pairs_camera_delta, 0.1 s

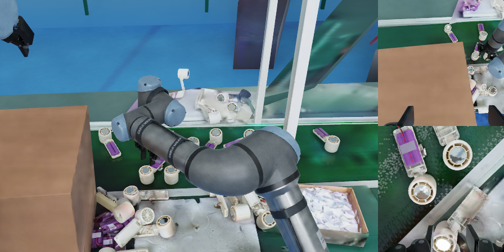R -148 121 1444, -7 83 56, 73 42 -53, 44. L -390 -154 851, 0 43 90, 100 0 0, 88. Camera 1120, 0 -80 -60

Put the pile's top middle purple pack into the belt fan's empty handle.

R: position x=-12 y=+63 z=-104 rotation rx=-2.2 ry=+7.1 rz=+7.6 grip=+1
